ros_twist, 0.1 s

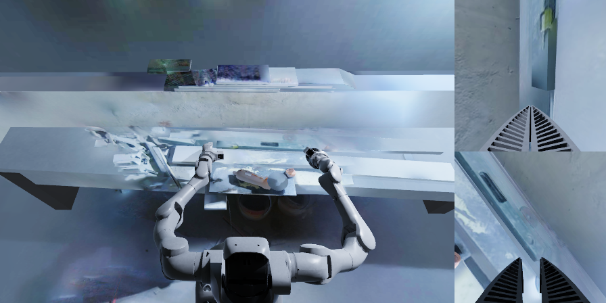R 688 -416 173, 72 0 -69, 54 -62 57, 28. L 807 176 96, 83 -3 -56, -56 2 -83, 0. Camera -145 35 1451, 55 2 -83, 1 -100 -2

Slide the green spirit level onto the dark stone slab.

right_twist: {linear: {x: 0.095, y: -0.102, z: -0.061}, angular: {x: -0.64, y: -0.11, z: 0.23}}
right_gripper: {position: 0.017}
left_twist: {linear: {x: 0.000, y: 0.000, z: 0.000}, angular: {x: 0.00, y: 0.00, z: 0.00}}
left_gripper: {position: 0.000}
